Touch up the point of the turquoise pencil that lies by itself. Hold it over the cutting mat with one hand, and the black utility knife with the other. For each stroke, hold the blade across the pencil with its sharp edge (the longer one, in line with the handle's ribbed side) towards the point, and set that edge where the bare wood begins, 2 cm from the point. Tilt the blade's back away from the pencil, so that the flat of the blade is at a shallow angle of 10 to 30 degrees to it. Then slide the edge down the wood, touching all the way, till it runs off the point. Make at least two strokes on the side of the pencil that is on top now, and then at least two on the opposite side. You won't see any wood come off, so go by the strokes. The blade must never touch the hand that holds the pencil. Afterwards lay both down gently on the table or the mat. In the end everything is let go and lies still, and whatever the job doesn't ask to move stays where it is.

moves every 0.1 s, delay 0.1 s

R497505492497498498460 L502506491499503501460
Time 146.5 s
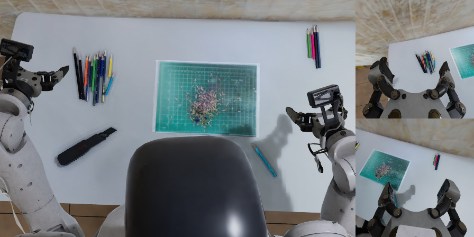C581 R583781311476558578596500530121e578769190 L415775336520557580597500475121e429772219

R495511485493497496460 L505512481498507501460
R492516478491495495460 L505519473497509502460
R491517475490495495460 L505521469496510502472e479493465
R492516477490495495460 L505519472497509502484e475490465
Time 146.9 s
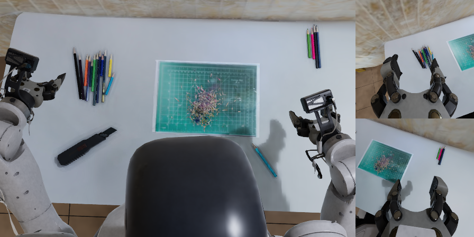C581 R581787304476568569594499535064e580767187 L417780327529559575593501463068e426771212

R491516478490495495466 L504521471496510503494
R491517476490494494482e521486489 L507523469496511502500
R492516477490495495493e524484489 L505521472497509502500
R493518476490494494500 L505522472497509502500e478483470
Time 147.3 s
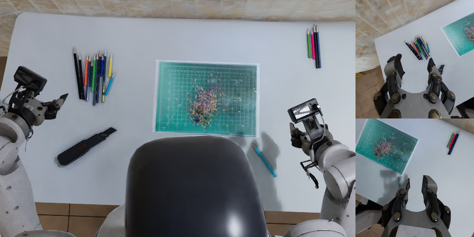C581 R577793295476579557591498541031e585763184 L419788316537563568587503450062e419767200

R491519476489494494500 L506522470496510502500e472479468
R491517477490495495500e522485496 L505524469495510502500
R492517478491495495500e528483497 L506523471496510502500
R493520475489493493500 L505524471496510502500e483482479
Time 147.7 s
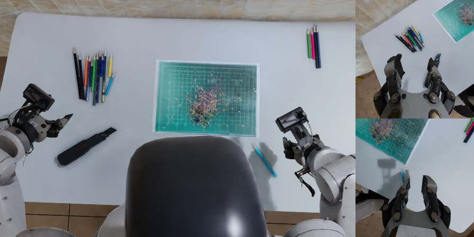C581 R574800286478587544588498547031e592758182 L422796305545566560578503438062e412761191

R492519477490494494500 L504522473496509502500e478479480
R492518480491495495500e523486504 L505525471496510502500
R492520478491495496500e526484506 L507525470496511502500
R494520479492495495500 L506524473496509502500e480479488
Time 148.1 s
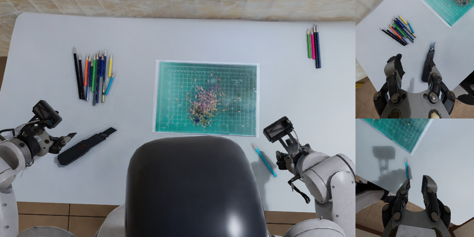C581 R571808278482594530584499553031e599754182 L424804294551570551569503427062e406755186

R494520481495497497500 L505524475496509502500e474476491
R494519484e509486493 L505524477496509502500
R495518485e509485492 L504521480497508501500
R498515486 L504516485498506500500e483485500
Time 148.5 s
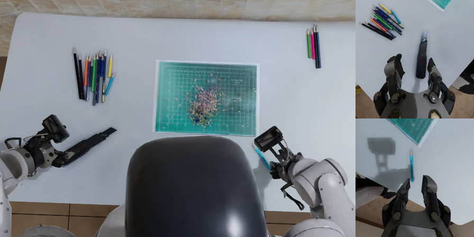C581 R568815272484595526583499555031e603750181 L425812286554573542559502419062e399748184

R498510490 L501512489498504501500e482484501
R498509494 L501511491498503501500
R499509496 L501511493498503501500
R499508496e504496500 L501510495498503501500e483486507
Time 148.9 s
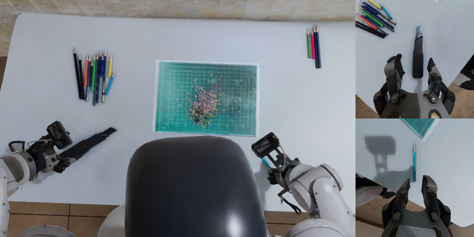C581 R568819270484595526583499556031e604748180 L426817283555574538555501417062e394744185

R499506497e505495500 L501507497e478482509
R500506497 L500507494499503500500
R500506498 L501508494499503500500
R500506498 L500507496e485487509
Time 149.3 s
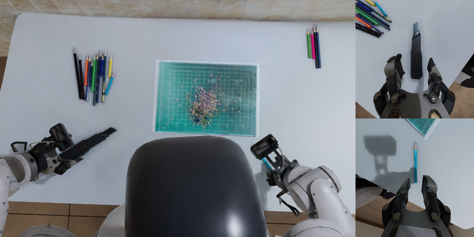C581 R567821269484595526583499556031e604747180 L426819282556575535552501415062e388739187

R499505498 L501506497499502500500e481483512
R500503499 L500506494498502501500
L500503497
Le495495504
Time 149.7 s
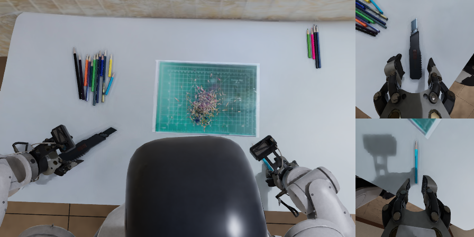C581 R567822268484595525583499556031e604747180 L426821281556575534551501414062e385736190

Le495495504
hold
hold
hold
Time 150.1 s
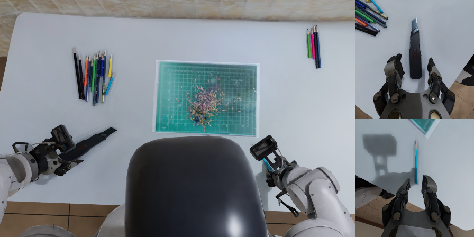C581 R567822268484595525583499556031e604748180 L426821281556575534551501414062e383735191

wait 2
R500503500 L500503500
R500505501 L500505501
R500505501 L499505501e490491509
R499505502 L499505501e488489511
R499506502 L499506498
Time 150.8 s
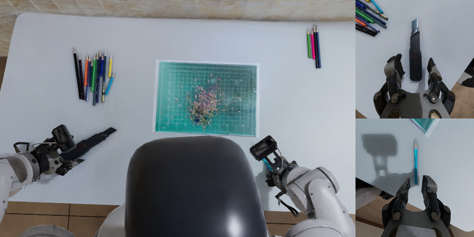C581 R567824269484595525583499556031e604748180 L426822281556575535551501414062e382734192

R499505501 L499506499499499500500
R500505502 L499505502
R500505502 L499506501e495496506
R500505502 L499505501e494495507
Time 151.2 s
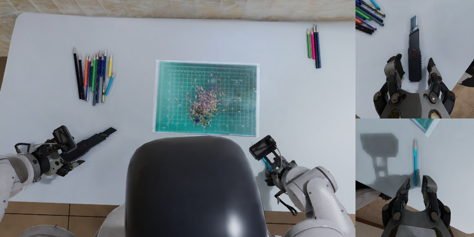C581 R568826269484595525583499555031e604749181 L427825281556575535553500415062e381733194

R499505501 L499506500
R499505500 L499506501
R499505500 L499505501
R499505500 L499505501
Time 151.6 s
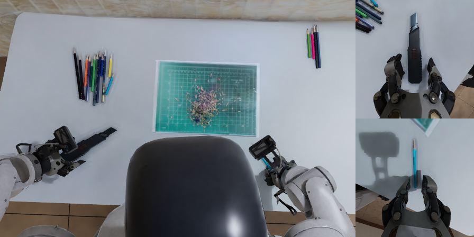C581 R568828269484595525583499555031e603749181 L426827281556575534552500415062e380732196

R499504501 L499505501e498499504
R499504500 L499505501e497498505
R499504501 L499505500
R500500500 L500500500
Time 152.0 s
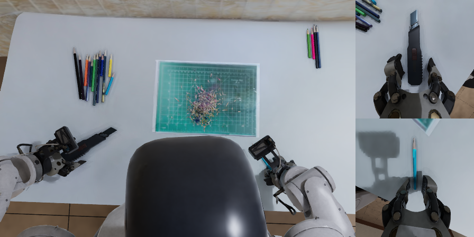C581 R567830270484595526583499555031e603750181 L427828281557575534552500415062e380732197

R500500500 L500500500
hold
hold
hold
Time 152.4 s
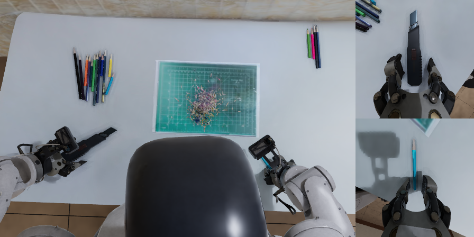C581 R567830270484595526583499555031e603750181 L427828281556575534552500415062e380732197

hold
R499500499500500500469 L498500501500500500460
R499500498500499500470 L497499501500499500460
R500499498500499500482 L498499501500499500460
R500499499501500500495 L499500500500500500464
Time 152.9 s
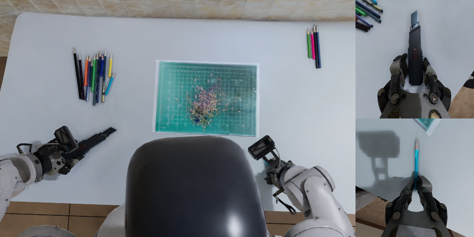C581 R567830269483595525583500556006e603750181 L426828281556575535553500415037e380732197

R500499500501500500495 L499500500500500500464
R500499501500500500495 L499500500500500500464
hold
hold
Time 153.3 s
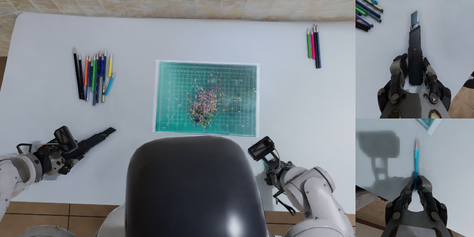C581 R567830269483595525583499556006e603750181 L426828281556575535553500415037e380732197

hold
hold
R500493501 L500493500
R500487501501499500495 L501485501
R498479504503492496495 L506476504505505502490
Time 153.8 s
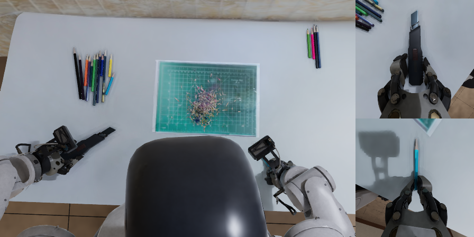C581 R567827270483595526583499556006e604749182 L426825281556575535553500415037e379730197

R496475504503486493495 L509471506510510503490
R492473509504483492495 L515470508512512503490
R491474513504483492495 L516473510512511503490
R488476516505483492495 L520474512513512503490
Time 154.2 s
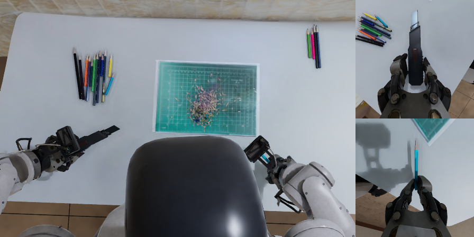C581 R565818272488596526568489572006e609748187 L431814285558572538540516410037e376725197

R487477518505482492495 L521476514513512503490
R485479519505482492495e515504539 L523478515513512503490
R484481521505483492495e513505543 L523479517513512503490
R484483521505483492495 L525480517512512503490
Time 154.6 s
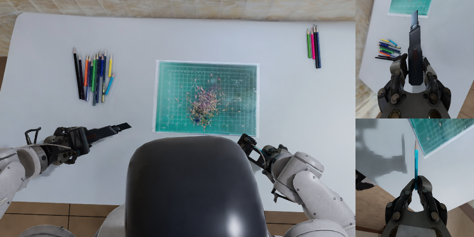C581 R560810278493596529547478585006e613751199 L439806290562568540523534409037e375724200

R483484523505483492495 L525481518513512503490
R482485524505483492495 L526482518513512503490
R481486524505483493495e501504546 L527483518513512503490
R481487524505484493495e512488559 L528483519513512502490
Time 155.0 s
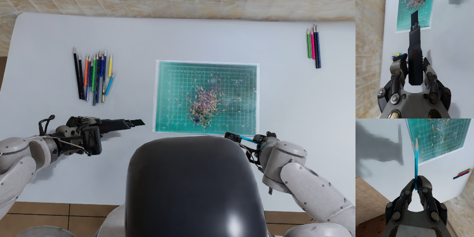C581 R553805287496595532522470593006e615753216 L448800297565564541505550414037e375728205

R486488525505483491495 L528484519513512502490
R486489526505483490495 L527485519513512502490
R484489526505483491495e501477558 L527486520513512502490
R485489527506483491495 L527488520513511503490
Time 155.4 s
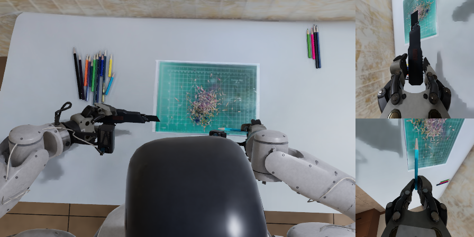C581 R547802295500593536496464593006e617747237 L459795304570559541489565425037e377734212

R484490527506483491495 L527488520513511503490
R481491525505483492495e488485540 L528488520512512502490
R481491525505483492495 L527489521512512503490
R481492525504483492495 L527490521513512503490
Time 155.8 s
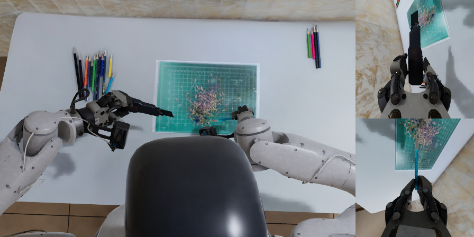C581 R541798305502591542469461587006e614742253 L469791311574555539475576440037e381741220

R480494523504484492495e484491528 L528491521513512502490
R480494524504484492495 L528492521513512502490
R480494524504483492495 L528493521513512503490
R480494524504483493495 L527494521513511503490
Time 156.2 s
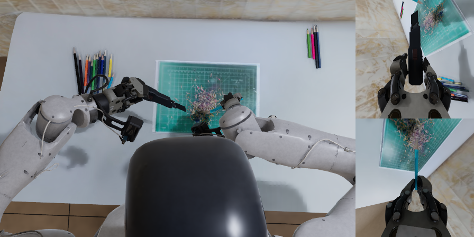C581 R535796314503589546445462575006e609738263 L480789319578551535463584460037e386746230

R481495521504485493495e486483524 L525495520512511503490
R487497513503491496495e491480521 L517497513507507502490
R490496513503492496495 L514498512505505501490
R491497512502491496495 L514500511506505501490
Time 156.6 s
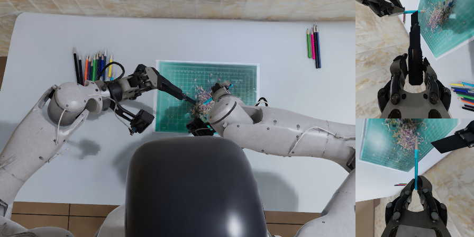C581 R529795321502587550431465563006e604734270 L487788325580550533457587475037e391748239

R490498511502491496495 L514500511506505501490
R491499508502493497495e492482514 L511500509504505500490
R493499505501496498495e494478515 L508499506503503500490
R496497507502496498495 L505501505
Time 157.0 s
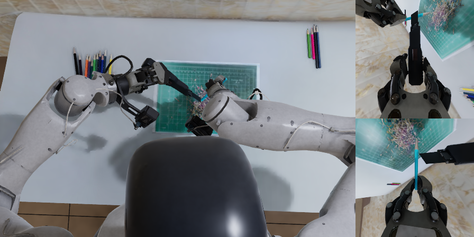C581 R527795324501586552424467556006e602730274 L491788328582549531455587483037e394749243

R495498506501496498495 L505501504
R496500504500497498495e494484510 L505502505
R495499504501497499495e493480511 L505501505
R496497506502496498495 L505502504
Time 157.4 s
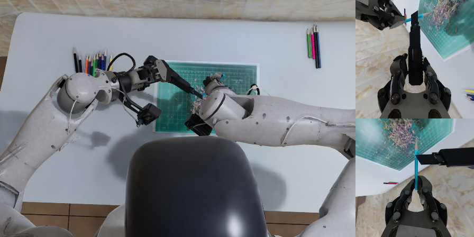C581 R525795326500585552421468552006e600725278 L493790330582549531454587483037e395750245

R496498505501496498495 L505502504
R496500502e494484508 L504501502
R498500501e495485506 L503499501
R499498501 L502498500
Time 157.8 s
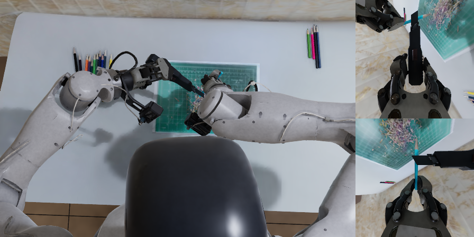C581 R524794327500585553419469549006e599720280 L493791331582549531454587483037e397751246

L502498500
L502498500
L502498500
L502499499
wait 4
L501502502499501500504
L501505503
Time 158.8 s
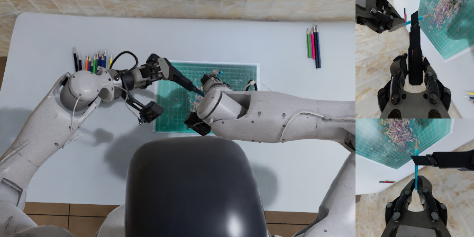C581 R524794327500585553419469549006e598719280 L494791331582548530455588483037e397751246

L500506505499501499500
L500506504
L499506504
L498506503
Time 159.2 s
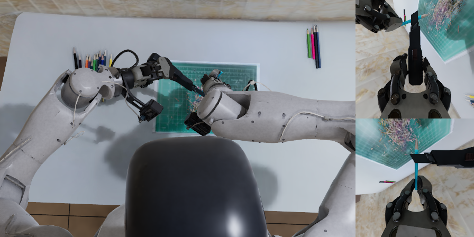C581 R524794327500585553419469549006e598719280 L494793332583548529455588483037e398751247

L498505502
L498503502
L499501501
hold
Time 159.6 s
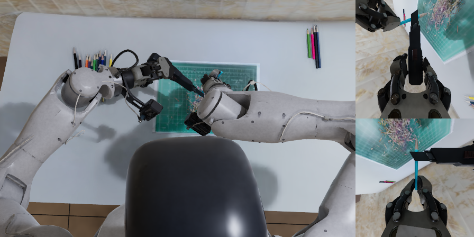C581 R524794327500585553419469549006e598719280 L494794332583548529455588483037e399751248

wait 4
L497503501
L496504501
L495506500
L496506499
L496507498
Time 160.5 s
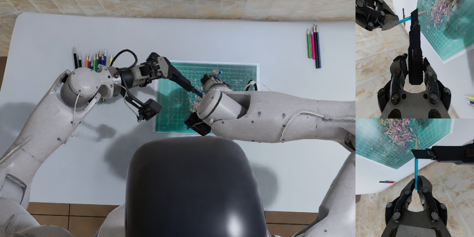C581 R524794327500585553419469549006e598719280 L493795333583548529455588483037e399751247

L496507498
L496507497
L496506497
L497506497
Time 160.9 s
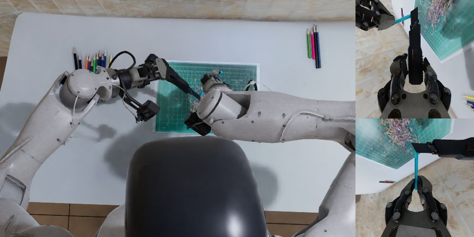C581 R524794327500585553419469549006e598719280 L492797332583548529455588483037e398752247

L497506498
L497507497
L496507497
L497502497
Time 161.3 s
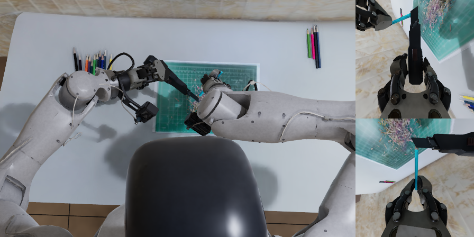C581 R524794327500585553419469549006e598719280 L491799332583548529455588483037e398752246

L499498496
L505489499
L509483504
L511480509
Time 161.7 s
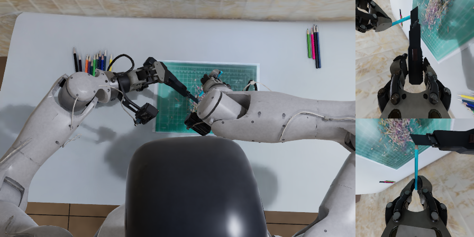C581 R524794327500585553419469549006e598719280 L492797331582549529454587482037e398751247

L512481511
L507491507
L502500504
L499504501
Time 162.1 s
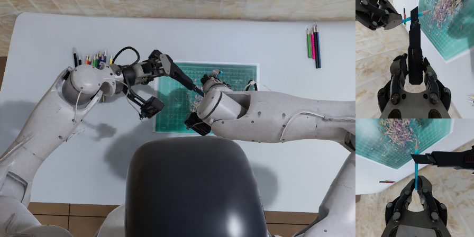C581 R524794327500585553419469549006e598719280 L494793334583548530455588483037e399751249

L499504500
L499505499
L499504499
L500503499
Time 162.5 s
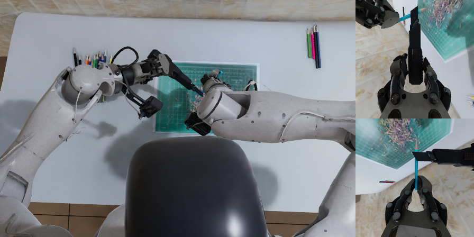C581 R524794327500585553419469549006e598719280 L494794335583548529455588483037e400751249

hold
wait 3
L500503499
L500506500
L499507499
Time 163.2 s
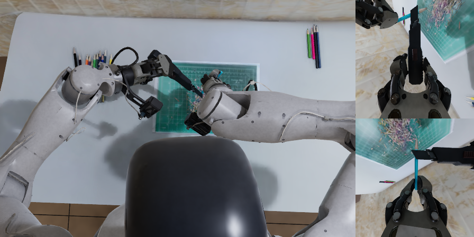C581 R524794327500585553419469549006e598719280 L494796335583548529455588483037e400752249

L497506499
L497505498
L497505498
L497505498
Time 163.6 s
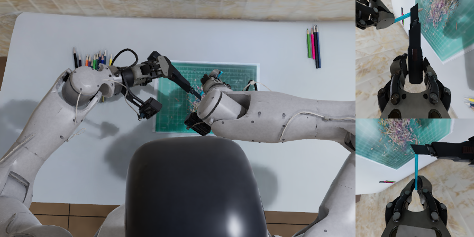C581 R524794327500585553419469549006e598719280 L493798334583548529455588483037e400752249

L496505499
L496505499
L496505499
L497505499
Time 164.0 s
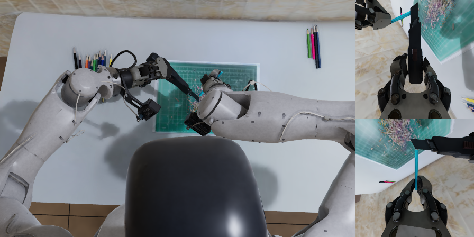C581 R524794327500585553419469549006e598719280 L492799334583548529455588483037e400752248

L496505498
L494507495497499502500
L492509493494498504500
L493509493490496507500
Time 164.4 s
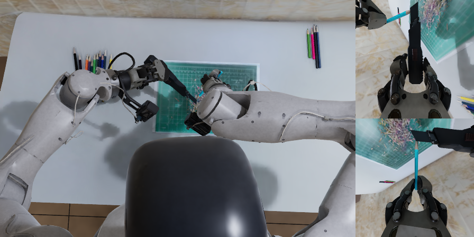C581 R524794327500585553419469549006e598719280 L490803332581552528453586479037e399752248

L493508493487493509500
L497504498487492510500
L499502502487492510500
L504499506487493509500
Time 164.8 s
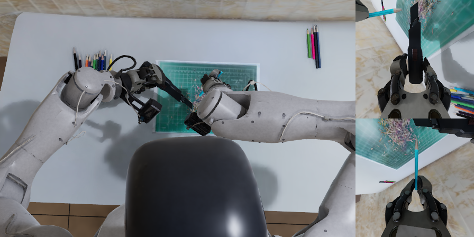C581 R524794327500585553419469549006e598719280 L487808330568569525444570456037e401751250

L506498508487493509500
L507494511487492510500
L509491512487492510500
L511487512487493508500e500446554
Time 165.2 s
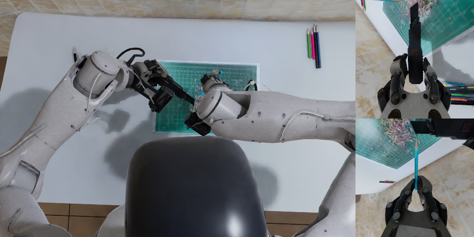C581 R524794327500585553419469549006e598719280 L490807332556581516442553438037e406747260

L504489513486494511500e503429560
L501487514489495510500e509438549
L502483516493497508500e514451536
L504483514498499505500
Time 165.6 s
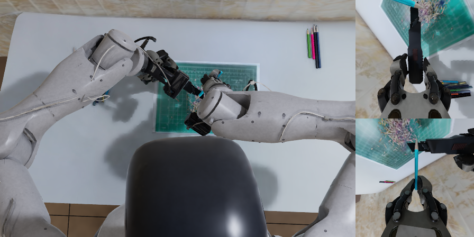C581 R524794327500585553419469549006e598719280 L493802336547588506442536427037e409730276

L506486509
L504491504
L501496502
hold
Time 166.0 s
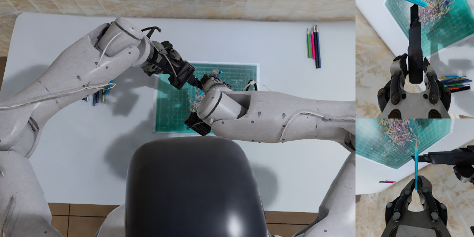C581 R524794327500585553419469549006e598719280 L495799338545589506441535427037e412724280

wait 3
L499498497501499501500
L497497495502499503500
L498496493502499503500e493489500
L498497495502499503500e495486502
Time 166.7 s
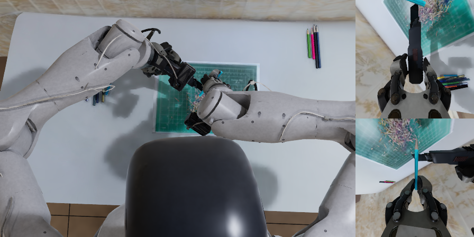C581 R524794327500585553419469549006e598719280 L494798337542590509442534426037e410723279

L497498495
L497499494
L498500495
L499500498e498488503
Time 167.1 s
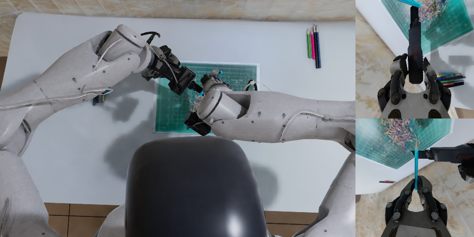C581 R524794327500585553419469549006e598719280 L493798335540591510441534427037e409720280

Le499488503
hold
hold
hold
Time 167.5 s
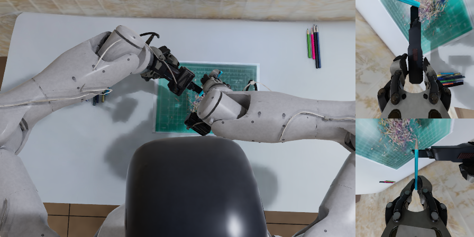C581 R524794327500585553419469549006e598719280 L493798335540591510441534427037e408718280

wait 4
L499499499
L499498499
L498500498
L497502497e498484503
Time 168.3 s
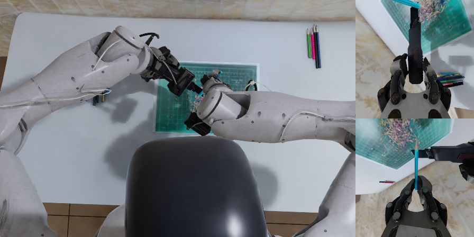C581 R524794327500585553419469549006e598719280 L492797334541591510441535427037e408716280

L496503496e498480504
L494502496
L495502496
L496502496
